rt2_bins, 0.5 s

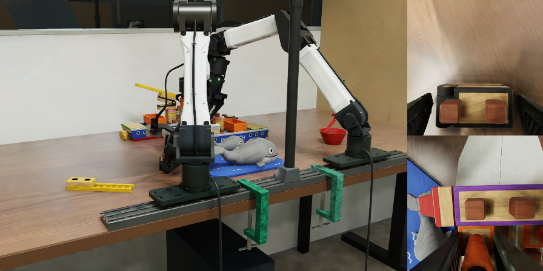R 397 11 104, -1 27 -96, 100 -3 -1, 31. L 250 211 19, 19 46 -87, 92 -39 0, 87. Camera -784 651 379, 86 -46 -24, -47 -88 0

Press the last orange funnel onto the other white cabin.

0 128 128 125 128 128 128 204 128 128 128 128 128 128 23
